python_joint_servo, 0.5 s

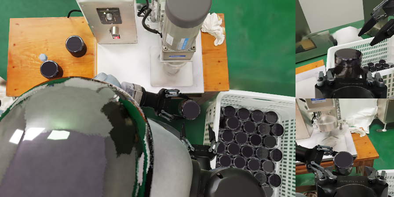R joints -154 71 31 140 11 14 5, 150 -192 570, 82 16 -54, 13 -99 -10, 80. L joints 74 -71 4 -112 20 4 53, 205 -166 507, 4 -91 -40, -98 5 -21, 62. Camera 63 -55 1461, 15 3 -99, 20 -98 0
right.servo_j([-2.687, 1.238, 0.548, 2.436, 0.199, 0.246, 0.080])
right.gripper.move(0.080)
left.servo_j([1.285, -1.239, 0.074, -1.962, 0.355, 0.068, 0.917])
left.gripper.move(0.062)

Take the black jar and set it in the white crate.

right.servo_j([-2.697, 1.220, 0.529, 2.440, 0.190, 0.266, 0.103])
left.servo_j([1.267, -1.246, 0.089, -1.953, 0.365, 0.073, 0.924])
left.gripper.move(0.045)
